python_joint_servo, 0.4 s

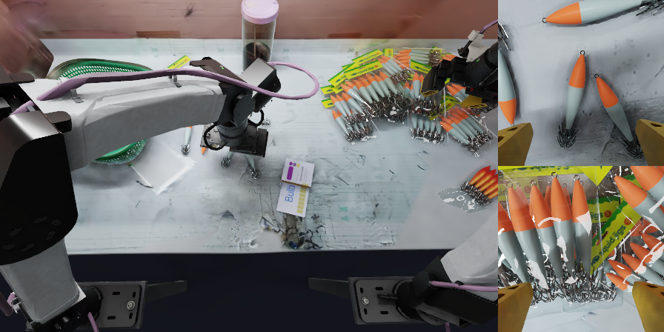R joints -23 127 110 -63 -1 -1, 434 -488 89, 15 -5 -99, -36 -93 -1, 84. L joints -44 122 91 -51 -8 -33, 330 26 49, 20 0 -98, -17 -98 -4, 87. Camera 53 0 550, 41 -1 -91, -2 -100 0
right.servo_j([-0.394, 2.222, 1.912, -1.099, -0.011, -0.026])
right.gripper.move(0.084)
left.servo_j([-0.762, 2.124, 1.590, -0.889, -0.139, -0.575])
left.gripper.move(0.087)

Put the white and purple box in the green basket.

right.servo_j([-0.505, 1.989, 1.607, -0.985, 0.018, 0.093])
right.gripper.move(0.083)
left.servo_j([-0.924, 2.176, 1.726, -0.909, -0.202, -0.704])
left.gripper.move(0.088)
